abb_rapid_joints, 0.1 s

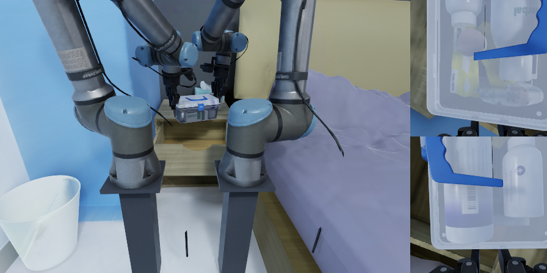R joints -74 -98 -113 -62 96 -97, 494 -134 114, -7 11 -99, 93 38 -2, 23. L joints 51 -103 140 -140 -77 29, 410 84 108, 30 2 -95, -88 -39 -28, 24. Camera -563 -1 375, 91 -7 -40, -6 -100 3
T_ROB_R: MoveAbsJ [-74.2,-97.9,-112.7,-62.0,95.7,-96.6], vmax, fine, tool0;
T_ROB_R: g_MoveTo 23.4;
T_ROB_L: MoveAbsJ [51.0,-102.9,140.2,-139.7,-76.8,29.2], vmax, fine, tool0;
T_ROB_L: g_MoveTo 23.8;

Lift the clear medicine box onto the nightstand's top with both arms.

T_ROB_R: MoveAbsJ [-73.9,-105.7,-102.7,-64.9,95.8,-99.8], vmax, fine, tool0;
T_ROB_R: g_MoveTo 24.0;
T_ROB_L: MoveAbsJ [56.6,-95.4,134.4,-142.6,-77.6,31.6], vmax, fine, tool0;
T_ROB_L: g_MoveTo 23.7;
